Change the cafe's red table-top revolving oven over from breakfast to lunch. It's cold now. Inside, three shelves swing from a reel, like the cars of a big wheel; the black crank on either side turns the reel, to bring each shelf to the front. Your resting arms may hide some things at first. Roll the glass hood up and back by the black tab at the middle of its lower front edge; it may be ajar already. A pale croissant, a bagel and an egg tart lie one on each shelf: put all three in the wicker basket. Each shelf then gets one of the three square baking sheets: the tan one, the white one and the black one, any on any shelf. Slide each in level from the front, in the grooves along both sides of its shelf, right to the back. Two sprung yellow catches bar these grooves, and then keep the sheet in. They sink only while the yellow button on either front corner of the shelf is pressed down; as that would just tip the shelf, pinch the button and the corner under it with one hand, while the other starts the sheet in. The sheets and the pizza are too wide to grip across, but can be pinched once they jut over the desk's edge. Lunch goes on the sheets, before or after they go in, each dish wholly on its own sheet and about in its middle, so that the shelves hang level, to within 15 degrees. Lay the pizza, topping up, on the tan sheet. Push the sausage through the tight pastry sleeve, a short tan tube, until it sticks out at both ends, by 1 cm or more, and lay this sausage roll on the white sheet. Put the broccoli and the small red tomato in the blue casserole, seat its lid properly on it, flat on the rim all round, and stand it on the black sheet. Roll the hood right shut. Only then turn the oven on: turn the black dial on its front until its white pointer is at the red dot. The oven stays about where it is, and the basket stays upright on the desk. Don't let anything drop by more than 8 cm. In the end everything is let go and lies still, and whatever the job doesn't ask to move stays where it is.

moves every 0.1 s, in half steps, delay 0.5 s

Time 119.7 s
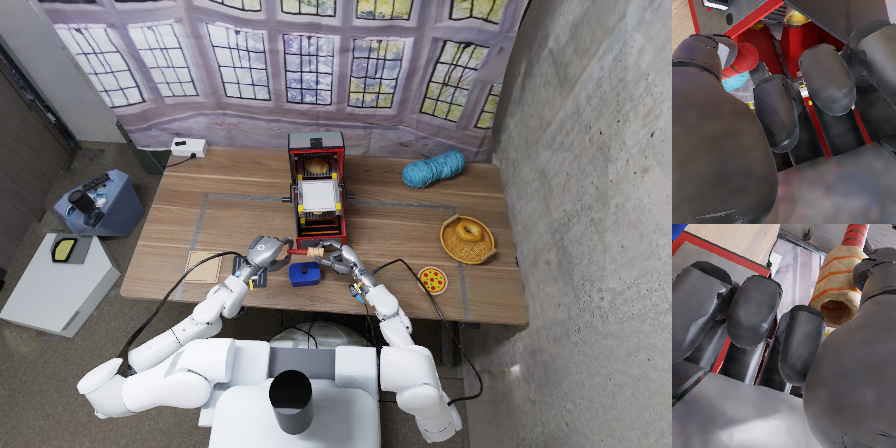C559 R500792398400501505495466406028e582779275 L477791399544582538502457590013e381750285

L519502495
L519500495
L518500497
L518500497
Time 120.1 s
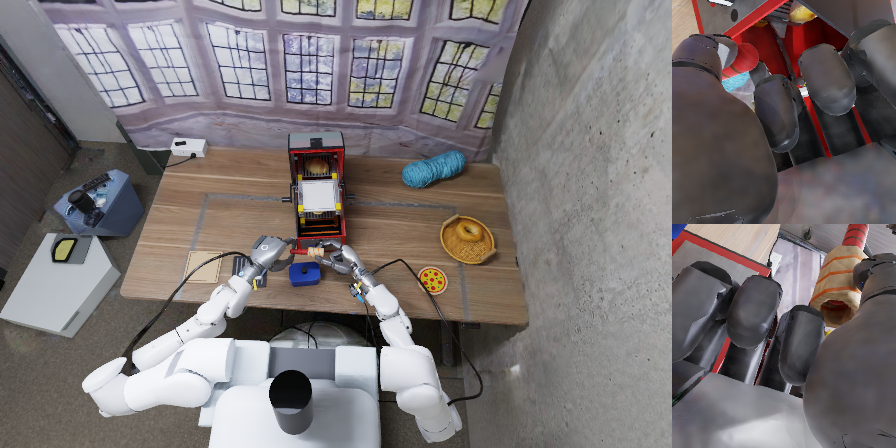C559 R500792398400501505495466406028e582779275 L479791399543582538502457590013e382752286

L518500497
L517500498
L517500498
L517500498
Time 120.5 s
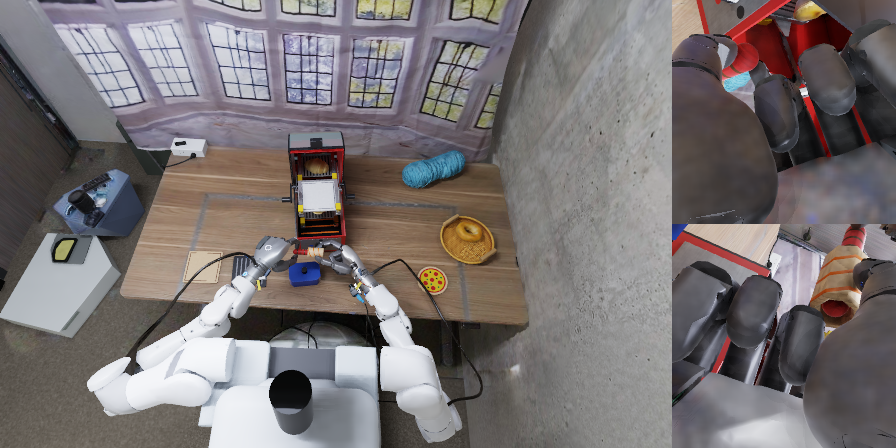C559 R500792398400501505495466406028e582779275 L482791399543582538502457590013e383754287

L517500498
L517500498
L511500497
L505500499
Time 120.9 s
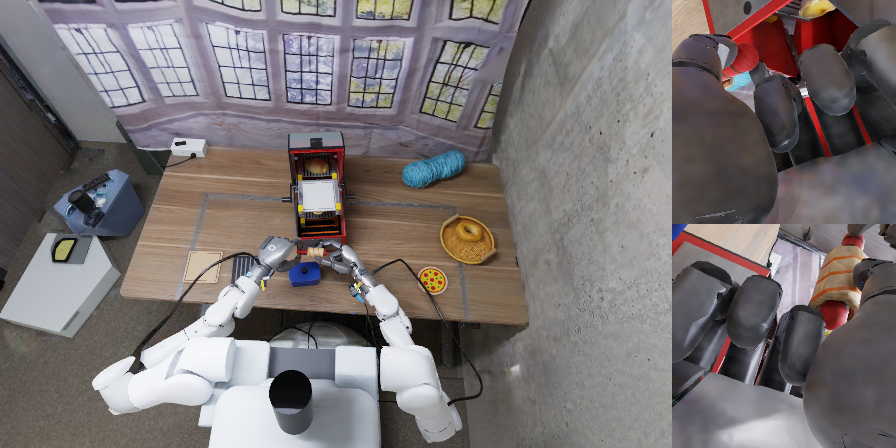C559 R500792398400501505495466406028e582779275 L485791399544582538503457590013e385757288

hold
hold
R500500500500500500540
R500500500500500500540
